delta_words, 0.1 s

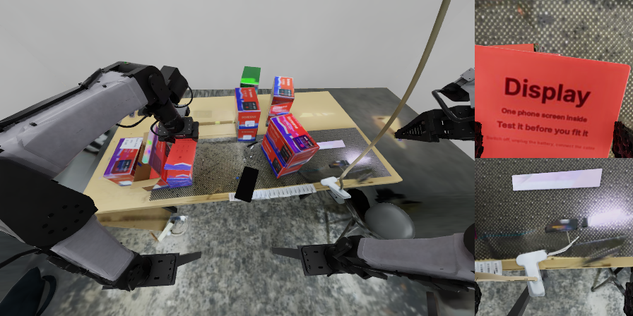R 475 249 242, -5 89 46, 100 2 6, 94. L -189 383 329, 0 98 21, 100 -2 8, 82. Camera 546, 1 84 54, 100 -2 0

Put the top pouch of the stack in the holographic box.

R right 0 L up 15 near 2 tipaway 1 ccw 1 close 23
